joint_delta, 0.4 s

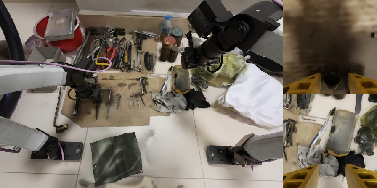R joints 38 90 88 -66 11 24, 299 -168 231, 41 8 -91, 20 -98 0, 31. L joints -24 93 46 -36 -3 -23, 252 259 20, 13 0 -99, 0 -100 0, 33. Camera -32 2 617, 46 2 -89, 3 -100 -1

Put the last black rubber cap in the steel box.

R500500500500500500499 L503501497502493501499
